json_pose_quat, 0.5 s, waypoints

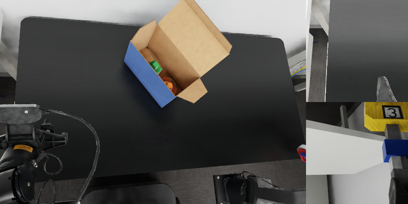R 41 -639 253, 48 -59 -65, 85 50 16, 16. L 259 317 268, 56 -3 -83, -6 -100 0, 35. Camera 163 197 850, 22 -27 -94, -12 -96 25
{"right": {"position": [0.041, -0.639, 0.253], "rotation": [0.395, 0.480, 0.771, -0.140], "gripper": 0.016}, "left": {"position": [0.259, 0.317, 0.268], "rotation": [0.009, 0.955, -0.030, 0.294], "gripper": 0.035}}

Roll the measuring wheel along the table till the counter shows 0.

{"right": {"position": [0.031, -0.587, 0.209], "rotation": [0.379, 0.572, 0.725, 0.067], "gripper": 0.000}, "left": {"rotation": [0.008, 0.956, -0.030, 0.293], "gripper": 0.036}}
